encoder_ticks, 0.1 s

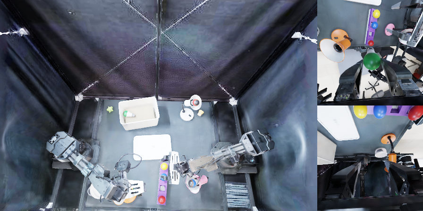R joints 19 -7 14 -17 48 -153, -103 -31 240, 2 59 -81, -100 1 -2, 61. L joints -34 7 -24 13 91 -132, -211 78 331, 4 -35 -94, 15 -92 35, 41. Camera -219 6 1230, 44 -1 -90, 2 -100 3
2265,1972,2207,1859,2600,308,61,1656,2124,1774,2198,3088,545,41

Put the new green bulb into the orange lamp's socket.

2285,2035,2119,1867,2623,303,62,1595,2055,1870,2236,3058,466,0
